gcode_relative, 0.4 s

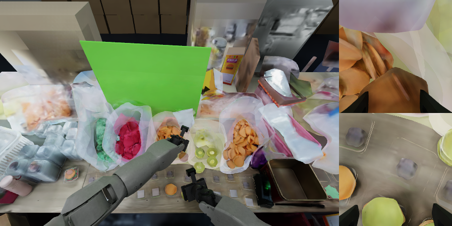R 361 -55 82, 47 19 -86, 33 -94 -3, 77. L 613 -16 80, 48 -20 -85, -44 -90 -3, 53. Base. Camera 159 59 943, 63 0 -78, 0 -100 0

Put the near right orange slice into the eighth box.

T1 G91 G1 X77.5 Y-52.9 Z-2.5 A-0.1 B0.0 C-16.7 S77.4
T2 G91 G1 X-86.4 Y46.6 Z3.4 A0.3 B1.1 C4.5 S51.4
